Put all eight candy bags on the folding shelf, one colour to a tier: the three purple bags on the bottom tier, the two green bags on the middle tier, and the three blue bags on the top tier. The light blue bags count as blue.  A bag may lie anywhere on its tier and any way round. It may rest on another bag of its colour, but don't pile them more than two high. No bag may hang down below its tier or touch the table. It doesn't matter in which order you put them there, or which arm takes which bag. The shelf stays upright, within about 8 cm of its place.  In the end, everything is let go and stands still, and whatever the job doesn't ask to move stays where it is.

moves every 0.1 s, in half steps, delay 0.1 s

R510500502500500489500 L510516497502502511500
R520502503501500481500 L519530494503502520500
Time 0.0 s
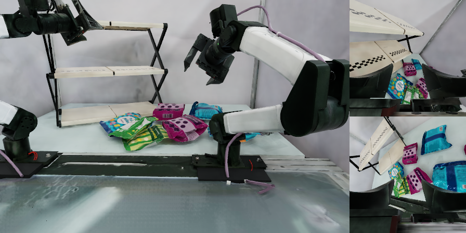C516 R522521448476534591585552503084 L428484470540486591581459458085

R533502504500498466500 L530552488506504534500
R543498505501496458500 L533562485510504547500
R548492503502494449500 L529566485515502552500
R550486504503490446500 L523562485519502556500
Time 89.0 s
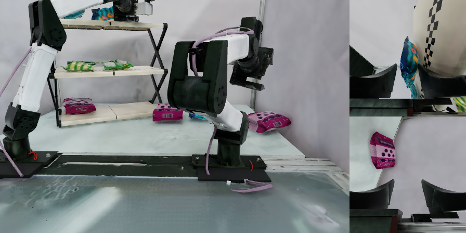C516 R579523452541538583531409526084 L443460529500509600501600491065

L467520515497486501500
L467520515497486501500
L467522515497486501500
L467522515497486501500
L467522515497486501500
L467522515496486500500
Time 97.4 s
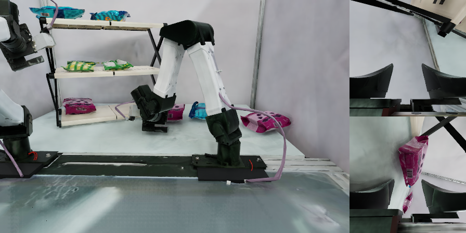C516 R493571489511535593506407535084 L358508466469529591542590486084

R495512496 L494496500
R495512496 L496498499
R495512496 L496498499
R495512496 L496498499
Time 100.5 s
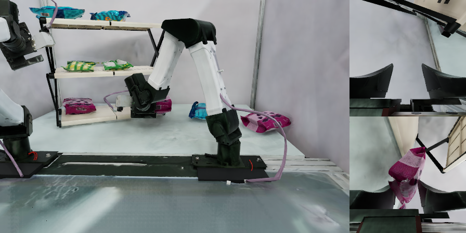C516 R478561495492535594499406535059 L358507466467527591541590488084

R527414512524518509490
R527414512524518509490
R527414512524518509490
R494398521530510511490
R462384528534500513490
R431374560539490517490
R403370588542480520490
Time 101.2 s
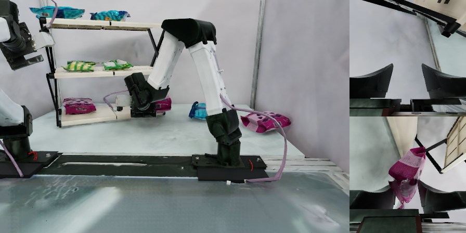C516 R476559497491533594497405533059 L358507466467527591541590488084

R399392616540472519490
R410410631537468516490
R438422648535468515490
R454424656537468516490
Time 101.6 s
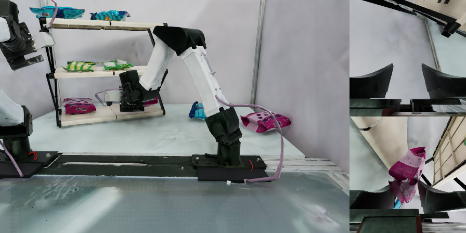C516 R460556510475526593496403526059 L358507466467527591541590488084

R465418656541466517490
R471412651544466519490
R476416626541470517490
R481422602537476516490
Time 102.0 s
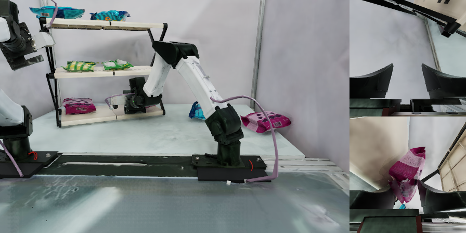C516 R456565532461525589494403524059 L358507466467527591541590488084

R484424571531484514490
R489450552524490509490
R494460538519494505490
R500468534517498506490
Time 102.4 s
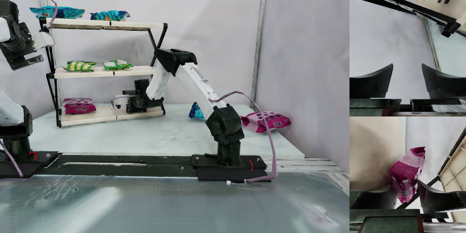C516 R453564542452519586495402519058 L358507466467527591541590488084

R507468528515502506490
R513470522513504505490
R517480517507504503490
R520488516506504502490
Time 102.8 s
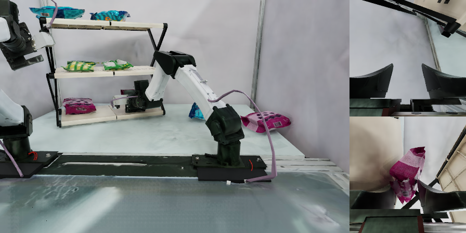C516 R451564544450517585495401516057 L358507466467527591541590488084

R520494516504504501514
R520500514502504501506
R520502514502506501516
R521514512496506499508
